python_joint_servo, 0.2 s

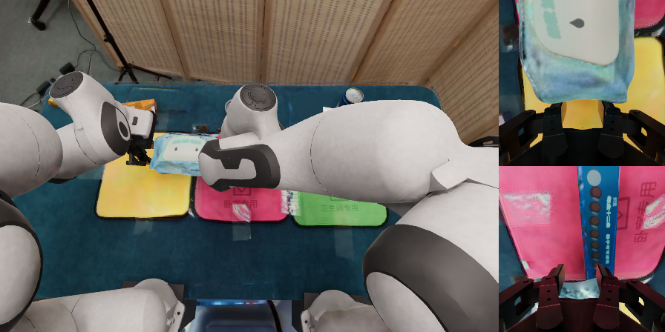R joints -1 13 36 -140 11 159 69, 409 71 105, 0 25 -97, -100 1 0, 40. L joints 11 0 -2 -152 -18 149 70, 412 293 105, 0 -16 -99, -100 1 0, 40. Camera 103 -10 880, 34 2 -94, 6 -100 0
right.servo_j([-0.025, 0.228, 0.635, -2.451, 0.196, 2.772, 1.211])
right.gripper.move(0.040)
left.servo_j([0.189, -0.008, -0.040, -2.655, -0.322, 2.598, 1.223])
left.gripper.move(0.040)

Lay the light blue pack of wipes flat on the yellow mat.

right.servo_j([0.113, 0.297, 0.606, -2.370, 0.096, 2.782, 1.388])
left.servo_j([0.242, -0.024, 0.017, -2.664, -0.313, 2.571, 1.321])
